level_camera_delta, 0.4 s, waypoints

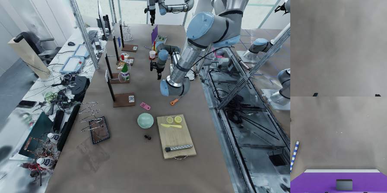R 120 755 1755, 12 99 -4, 32 0 95, 55. L 151 900 928, -3 98 20, -2 -20 98, 87. Camera 996, 2 80 59, 100 -2 0

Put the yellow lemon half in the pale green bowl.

R500499500500500499499 L508492469498490497501
